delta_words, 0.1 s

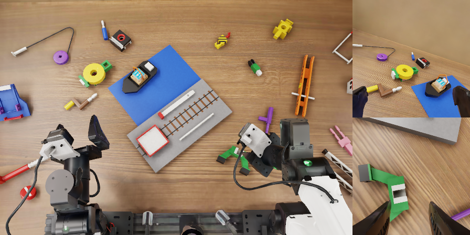R 198 824 174, -38 85 37, 61 -7 79, 41. L -258 707 212, -13 11 99, 95 -28 16, 90. Camera 890, -1 95 31, 100 1 0

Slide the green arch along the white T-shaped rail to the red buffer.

R left 6 up 1 near 1 tipnear 2 ccw 5 tipleft 1 close 1
